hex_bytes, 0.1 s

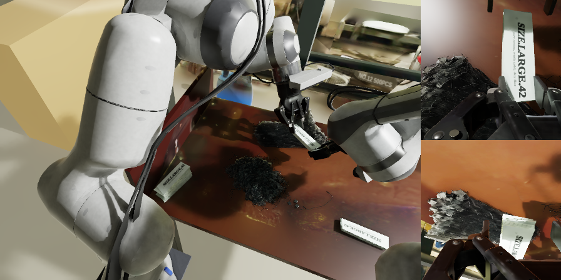R 335 632 521, -27 84 47, -86 1 -51, 72. L 283 629 612, 26 84 -47, -84 -4 -54, 35. Camera 731, -1 75 66, 100 1 0

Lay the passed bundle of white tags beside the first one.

7FC8027FE7F58007F9A438078067F2809800803FFF
